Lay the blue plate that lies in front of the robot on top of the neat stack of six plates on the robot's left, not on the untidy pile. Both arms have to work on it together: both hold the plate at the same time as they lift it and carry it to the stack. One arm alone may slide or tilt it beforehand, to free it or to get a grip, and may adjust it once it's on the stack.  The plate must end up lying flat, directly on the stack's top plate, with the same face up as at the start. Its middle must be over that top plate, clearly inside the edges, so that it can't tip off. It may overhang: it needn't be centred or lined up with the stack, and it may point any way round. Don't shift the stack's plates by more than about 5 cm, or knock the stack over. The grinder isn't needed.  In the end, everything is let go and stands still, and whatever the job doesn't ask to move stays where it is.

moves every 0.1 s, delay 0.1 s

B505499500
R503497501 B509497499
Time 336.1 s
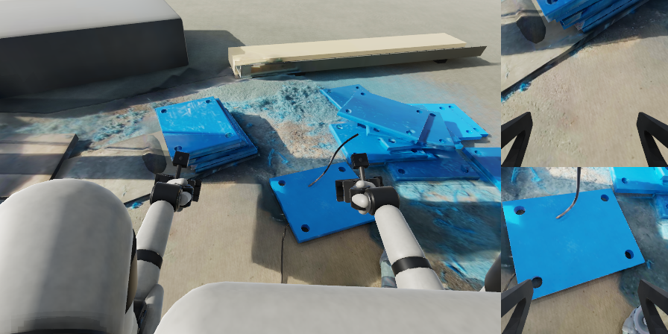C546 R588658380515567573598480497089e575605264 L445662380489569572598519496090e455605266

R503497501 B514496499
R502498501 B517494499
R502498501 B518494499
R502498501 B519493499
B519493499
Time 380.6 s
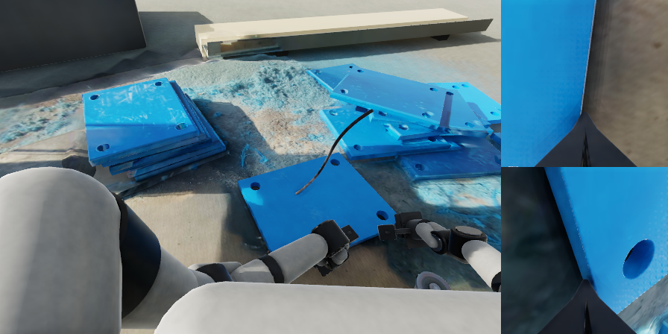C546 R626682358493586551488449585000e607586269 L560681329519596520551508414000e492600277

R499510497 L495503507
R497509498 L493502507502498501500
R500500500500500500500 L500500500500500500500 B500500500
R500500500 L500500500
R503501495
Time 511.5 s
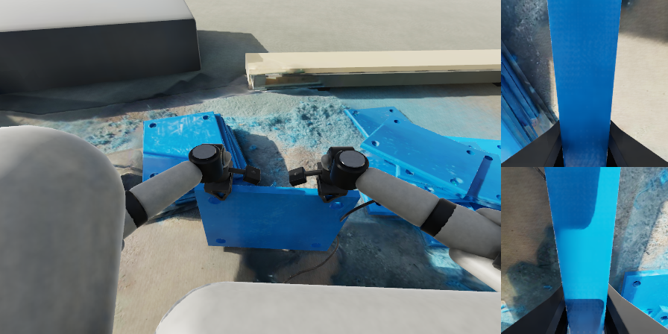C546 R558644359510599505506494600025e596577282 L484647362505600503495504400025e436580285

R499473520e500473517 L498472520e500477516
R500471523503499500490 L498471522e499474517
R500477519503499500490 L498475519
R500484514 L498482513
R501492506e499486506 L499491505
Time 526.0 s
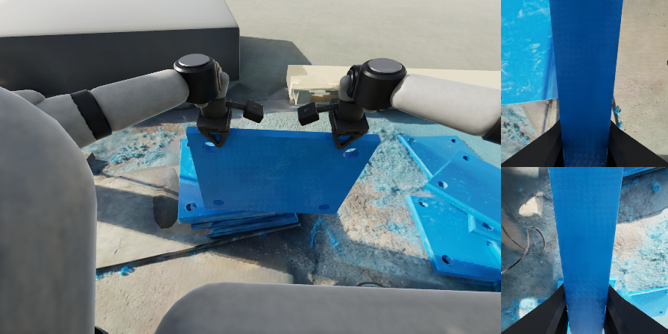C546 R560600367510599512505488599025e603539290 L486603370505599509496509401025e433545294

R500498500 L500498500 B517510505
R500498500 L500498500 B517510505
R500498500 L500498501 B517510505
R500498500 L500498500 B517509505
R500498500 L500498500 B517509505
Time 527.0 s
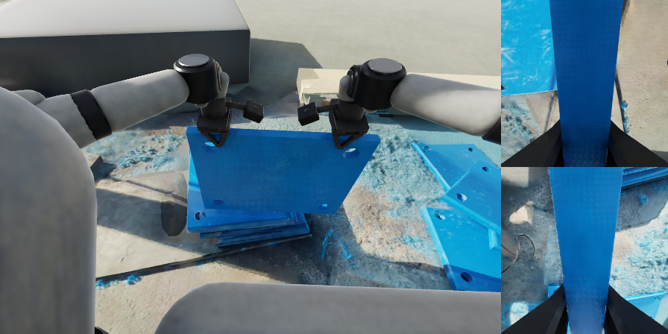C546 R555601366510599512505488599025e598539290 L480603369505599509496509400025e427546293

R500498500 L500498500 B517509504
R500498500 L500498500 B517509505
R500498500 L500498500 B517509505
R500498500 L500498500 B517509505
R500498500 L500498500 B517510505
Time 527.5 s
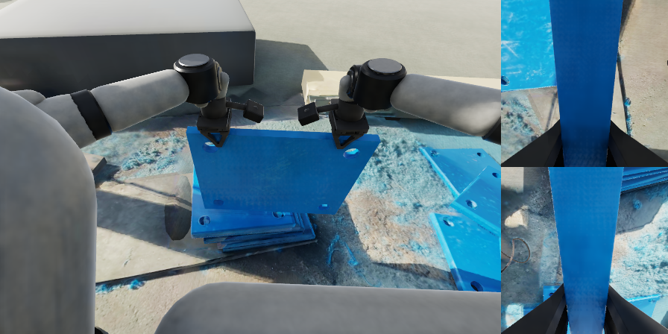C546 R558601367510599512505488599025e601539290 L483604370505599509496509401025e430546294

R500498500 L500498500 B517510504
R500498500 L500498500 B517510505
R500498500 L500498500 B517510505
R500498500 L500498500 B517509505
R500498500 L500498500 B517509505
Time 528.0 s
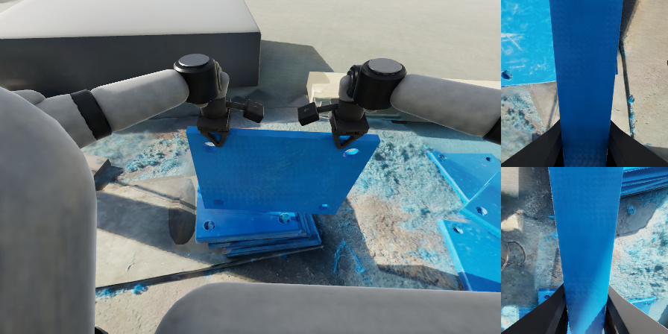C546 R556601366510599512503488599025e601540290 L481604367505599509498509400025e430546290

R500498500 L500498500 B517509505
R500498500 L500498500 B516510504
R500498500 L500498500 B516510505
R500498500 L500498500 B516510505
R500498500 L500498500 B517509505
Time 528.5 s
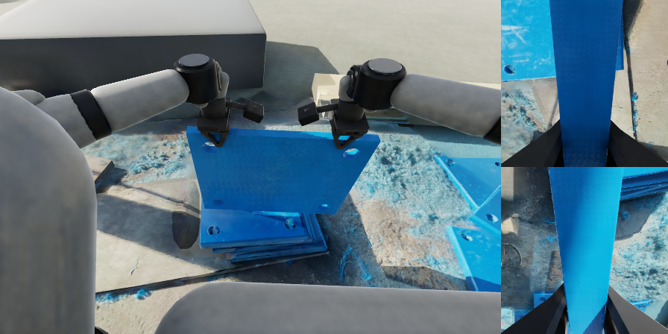C546 R557600367510599512504488599025e600539291 L482603369505599509497509400025e430545293

R500498500 L500498500 B517509505
R500498500 L500498501 B517509504
R500498500 L500498500 B517510504
R500498500 L500498501 B517510505
R500497500 L500498500 B517510505
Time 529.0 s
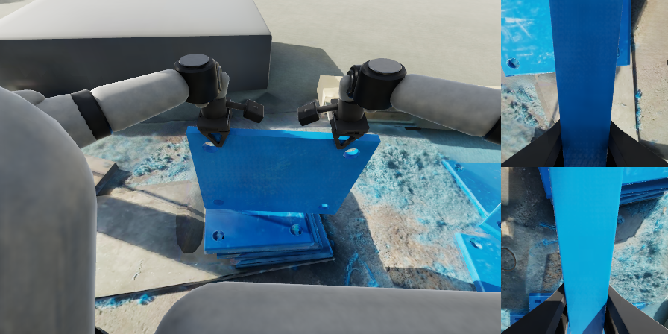C546 R558601368510599512505488599025e601539292 L483603371505599509496509401025e431546295

R500497500 L500498500 B517510505
R500498500 L500498500 B517509505
R500498500 L500498500 B517509505
R500498500 L500498500 B517509505
R500498500 L500498500 B517509505
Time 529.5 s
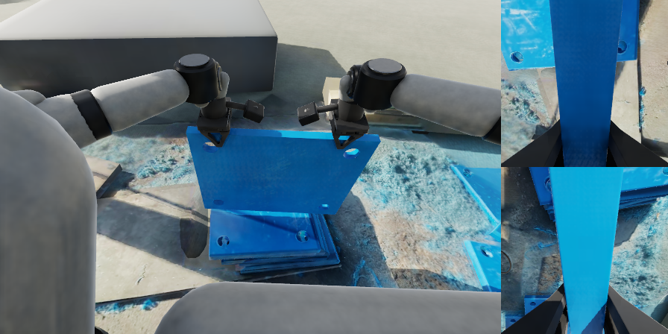C546 R557601370510599512505488599025e600540293 L483604373505599509496509401025e430546297

R500498500 L500498500 B513507503
R500498500 L500498500 B508505502
R500498500 L500498500 B504503501
R500497500 L500498500
R500497500 L500498500
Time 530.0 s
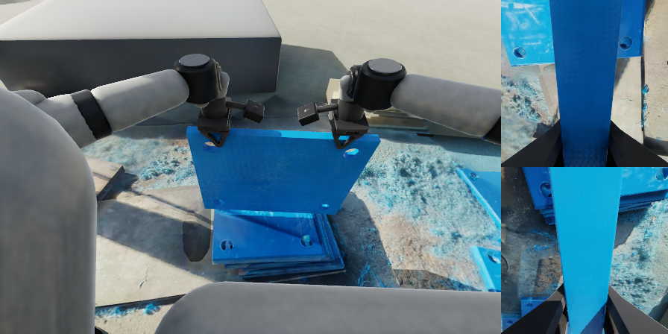C546 R560601368510599512505488599025e603539291 L485603371505599509496509401025e432546295

R499498500 L499498500
R500502499 L500502499
R501506498501500500490 L500506498501500500490
R501511496502500500490 L500510496
R501513494 L500513495502500500490
R500512493501501499490e501497498 L500513493
R500512493502501499490e501497498 L499512493501500500490e496498496
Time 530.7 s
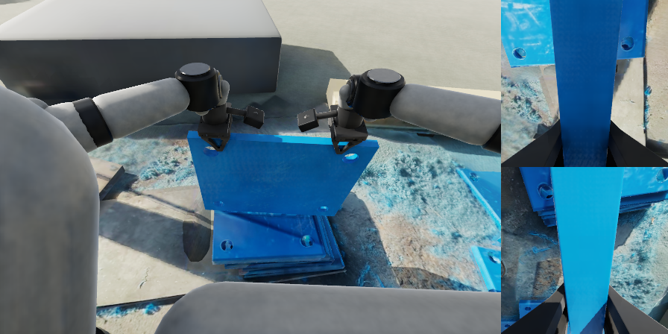C546 R560605366510599514505486599025e604541290 L485607370505599511496511401025e432547294

R500508494 L499509493502500500490e496496495
R500504495503500500490 L499505494
R500503495503500500490 L499503494503500500490
R501505493503500500490 L500506492503500500490
R501507488503500500490 L500509487503500500490
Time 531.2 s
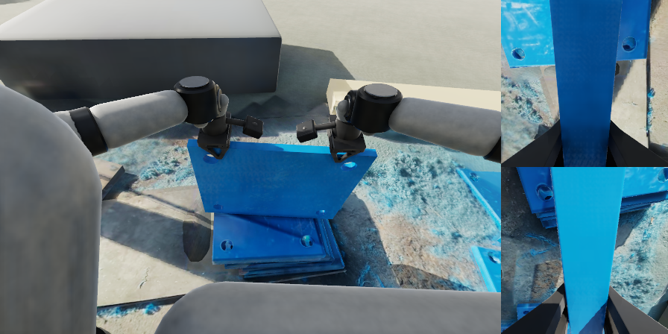C546 R559609364510598518505482598025e605542289 L485611367505599514496515401025e430548292

R501508484504500500490 L500511484504500500490
R501510479506501499490 L500512478506500500490
R501513474507501499490 L500515473508499500490
R502515469509500500490 L501516468509500500490
R503517465509500500490 L502516465510500500490
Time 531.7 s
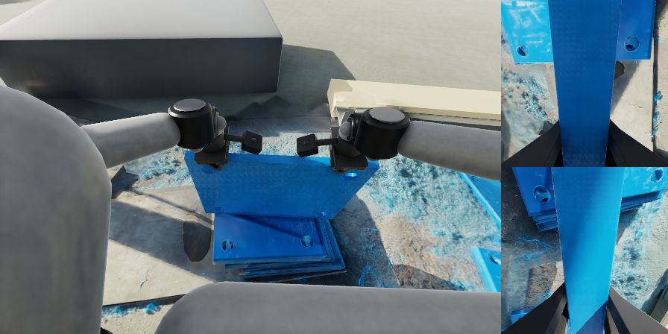C546 R559611356510595529505470595026e609543283 L484614359505597526496526404025e424549286

R502520463510501500490 L501519462510500500490
R502522461510501500490 L501520461511500499490
R502518474505501499490 L501517473506500499490
R503519473505500499490e504507488 L501518472506500500490e496499488
R504522469507501499490 L502520468507500500490e496499488
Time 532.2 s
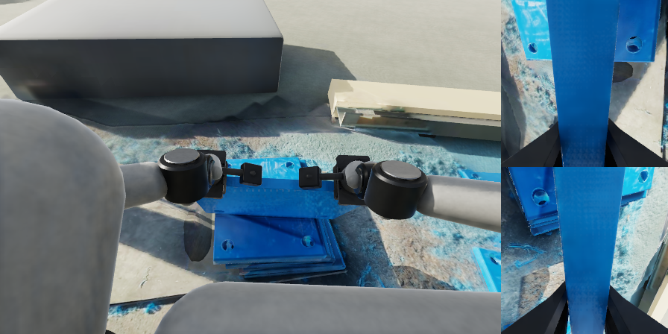C546 R558615342511588546504453588026e615548274 L484618346505590544496544410025e419551276

R502521471504501500490 L501519471504500500490
R502519476502501500490 L501518474502500499490
R502520475502500500490 L502519474503500499490
R502521475502500500490 L502519474503500499490
R502519479501500500490 L502518477502500500490e500500496
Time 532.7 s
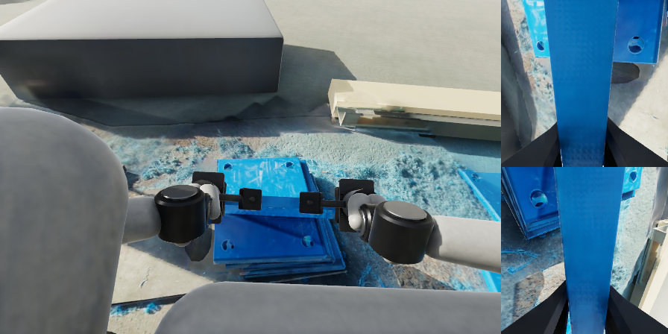C546 R558619334510581557504442581026e616552269 L484622338505584554496555416025e417551272

R501517483e499503498 L501516481e501495501
R500500500500500500490 L500500500500500500490 B500500500
R500500500 L500500500 B500500500
hold
R501503497 L500502497
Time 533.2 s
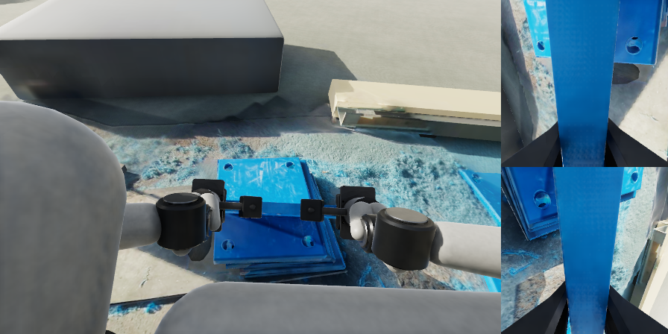C546 R558621332510581558504442581026e617552267 L484623336505583556496556417025e418550272

R500503497 L500502497
R500503502 L500502502 B495500500
R500503507 L500502507 B490500500
R499502511 L500502511 B485500499
R501503512 L499503512 B483500500
R500504511 L499503511 B482499500
R500504511 L499503511 B482499499
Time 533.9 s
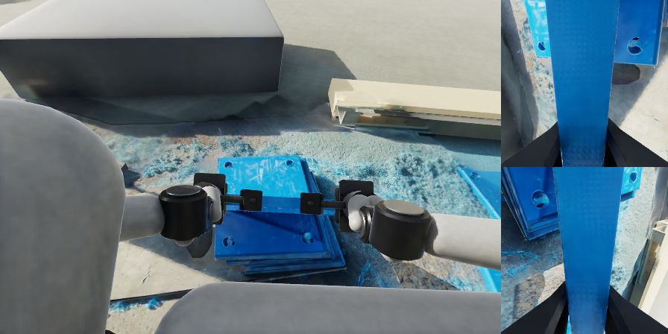C547 R556622332510581558504441581026e614553265 L482624336505583556497556417025e416552269

R500504511 L499503512 B482499500
R500504512 L499503512 B482499500
R501504511 L499503511 B482500500
R501504511 L499504511 B482500500
R500504511 L499504512 B482500499
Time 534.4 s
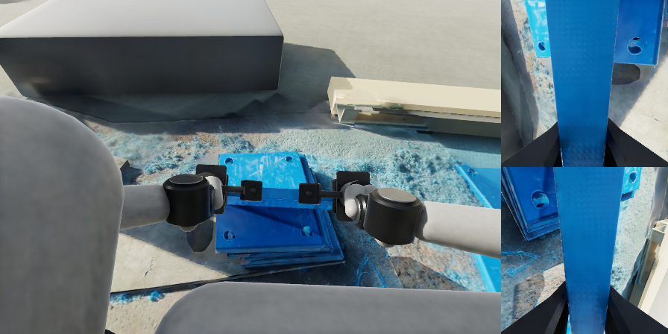C546 R556620339510581558505441581026e611552268 L481623344506583556496556417025e416551275

R500504512 L499503512 B482499499
R500504511 L499503512 B482499500
R500505511 L499504511 B482499500
R500505511 L499504512 B482499500
R500504512 L499504512 B482499500
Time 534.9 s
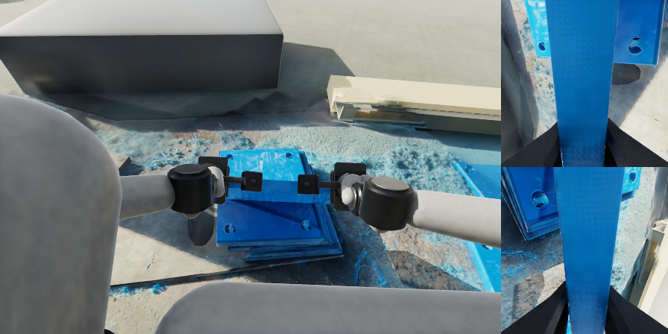C546 R557622345510581558505441581026e611554270 L483624350506583556496556417025e419554277

R500505506 L499504507 B487499500
R500505501 L499504501 B492500499
R500504498 L499504498
R500504497 L499503497
R500504496 L498503497
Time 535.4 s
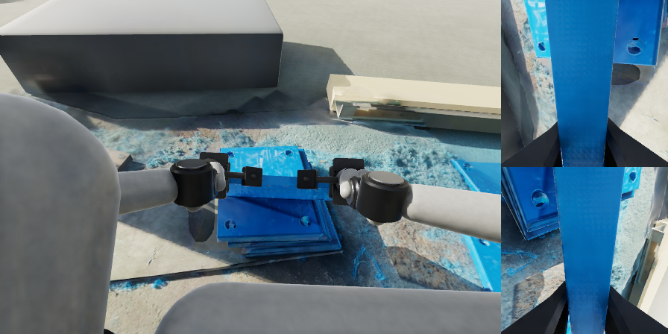C546 R557620350510580558505441581026e610553273 L483622355506583556496556417025e419552279

R500504496 L498503497
R500507492501501500490 L498506493503500501490
R500509488502501500490 L499508490505500501490
R500513483505500500490 L499512484506500500490
R499515481506499500490 L499515481506500500490
R499519477507499500490 L499518478508500500490
R499520476508499500490 L500520477508500501490
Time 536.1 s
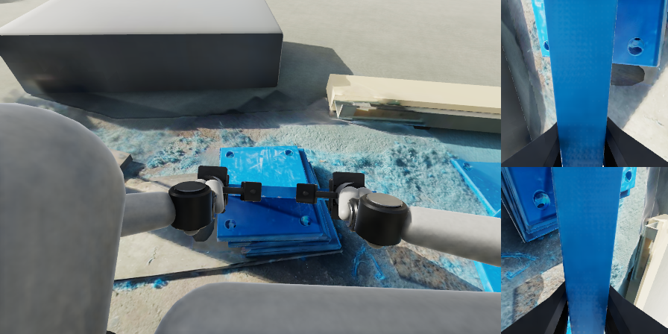C546 R556624344511575565505434575026e611558269 L482626350506576564496564424025e418556275

R498523474509499500490 L500523476509500501490e501515489
R499524474509500500490 L500524475509500500490
R498524475508500501490e498520482 L500525476509500500490
R498525476508499501490e498520480 L500526477508500500490
R498525477508499501490 L501527477508500500490
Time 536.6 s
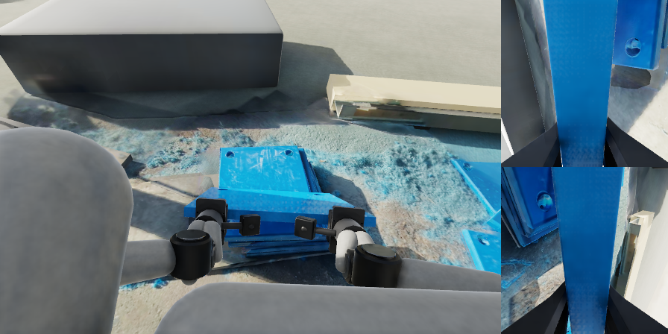C546 R556634334511563577505422562026e610569260 L482636340506564577496577436025e418565269

R499527477508500500490 L500527477509500501490
R498525479508500500490 L500526480508500501490e507530474
R499522482507500500490e493524470 L500523484507500500490e507528472
R499515487504500501490e494518473 L499517488504499500490
R498513488502500501490 L498514490503499501490
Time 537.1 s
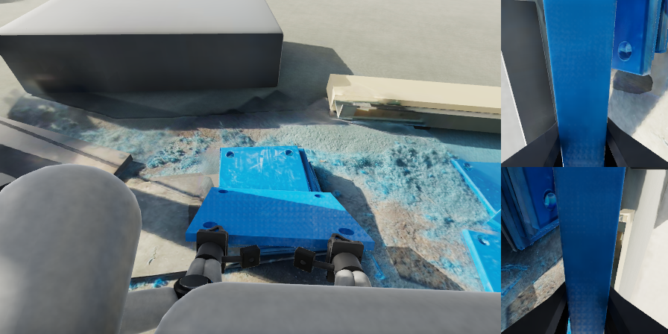C546 R557645326512550586503413550025e608580249 L483647331508552585496585448025e421577259

R497511489502500501490 L498512492503499501490
R496511489502500501490 L498512492504500501490e505515480
R496507491e494511479 L497509494e504513478
R496505493502500502490e494511477 L497508494501499501490
R496505492502500502490 L498507494501499501490
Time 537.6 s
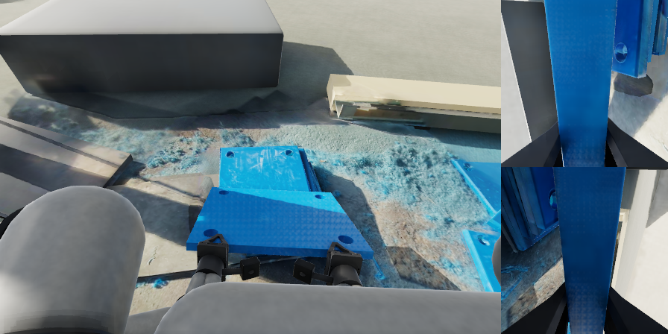C546 R557650323512546588502411546025e605585242 L483651329508547588497588453025e423583252

R495506492 L498507494502499501490
R495503494 L498506496e505509482
R495503494501500502490e492509480 L497505496501500501490e505510479
R495503494e491510475 L498506496501500501490
R494502493 L498504496
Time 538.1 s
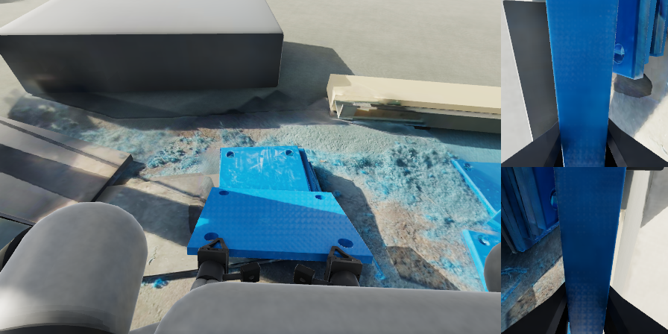C546 R557653322512542590502409542025e603588236 L483654327508545589497590456025e425587246

R494499495 L498502498
R494499496 L497501498
R494499496 L497501498
R494499496 L497501498
R494499496 L497501498
R494499496 L498501498
R494498496 L498501498
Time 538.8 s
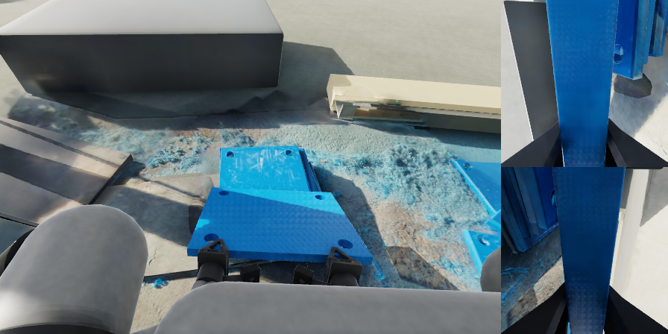C546 R557653321512542590502409542025e601590233 L483654327508544589497590456025e425588245

R494498496 L498500499
R494498496 L498500499
R494498496
R494498496
R494498496
R494502496 L499503499
R495506496 L499507499
R495511498 L500512500
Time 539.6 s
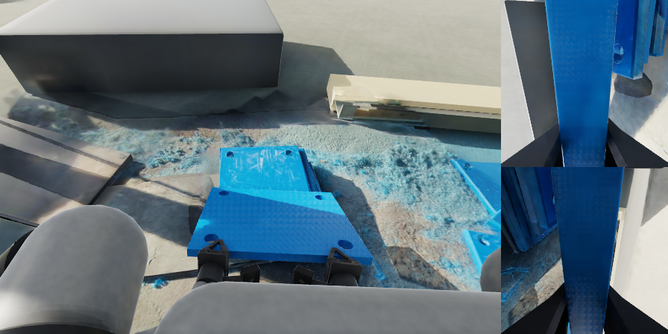C546 R557654321513542590503410543025e601590232 L483655327508543590497590457025e426589245

R496515500e486511483 L500516502e513513484
R497519504499499502490e483514481 L500521504498499499490e517517481
R497523503 L502524502496498499490
R500500500500500500490 L500500500500500500490
R500500500500500500490 L500500500 B500500500
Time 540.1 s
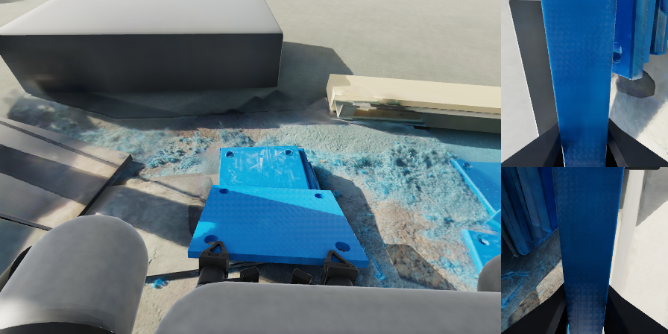C546 R557659322512540591502408540025e596594229 L482660328507540591495591460025e429593241

R498497499 L500497500
R499505497 L501504498
R499503498 L501502498
R499503498 L501502498
R499502499 L501502499499500500490
R499502499500500500490 L501501499
R499502500e492504488 L500501501500500500490
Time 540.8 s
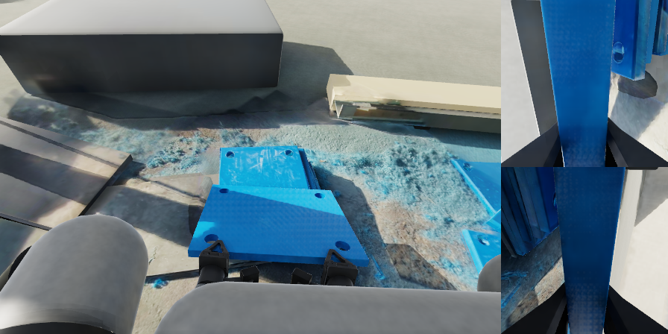C546 R557658322512539591502408539025e596594228 L482659328507539592495592461025e430593241

R499501502501499500490e489506484 L501500502501500500490e509507484
R499501504 L501499505e512509481
R499499506501499501490 L500499506501499500490
R499499509e490505493 L500499509
R498500511e487507492 L500499511501499499490
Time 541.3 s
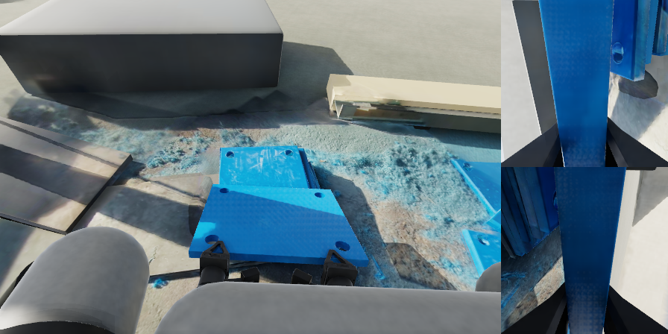C546 R558659323512537592501407537025e593596224 L483660329507538592495592462025e433596236

R497500512501500501490 L499499513e513508492
R496500513 L499499514502499500490e515509490
R498500515502499501490 L500500513
R500500516e488507499 L501500513
R500500500500500500490 L500500500
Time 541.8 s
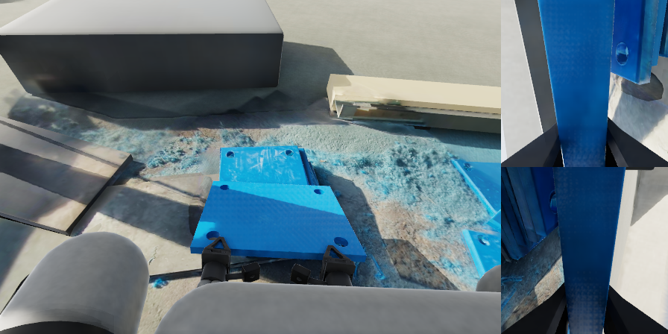C546 R558660327512536593501407536025e589599223 L483661332506536593495593464025e437599233

R500500500500500500490 L500500500
R498498493
R499498495
R499498495
R499498496e506497503
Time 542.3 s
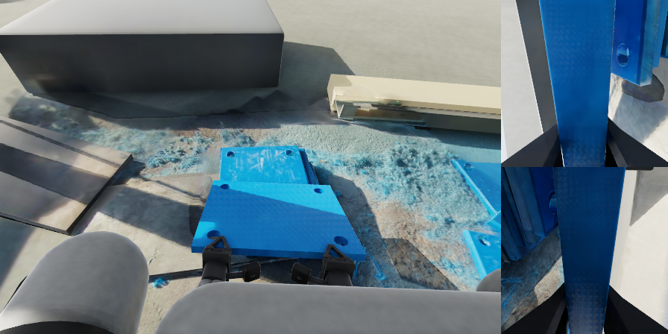C546 R558661327512536593501407536025e586600221 L483661333506536593495593465025e438600234

R498498496e506497503
R499498497
R499498497
R498498497
R499498497 B505500500
R498498497 B510500500
R498498497 B515500500
